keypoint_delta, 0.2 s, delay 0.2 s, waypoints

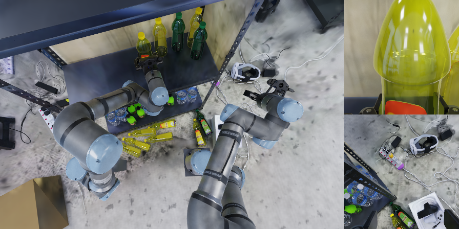R 413 836 317, 6 87 49, 92 14 -37, 87. L -142 818 557, -30 26 92, 95 0 31, 68. Camera 1677, 0 97 26, 100 0 0

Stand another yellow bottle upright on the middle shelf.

R501500500499499499499500499 L485506550463498488537498512
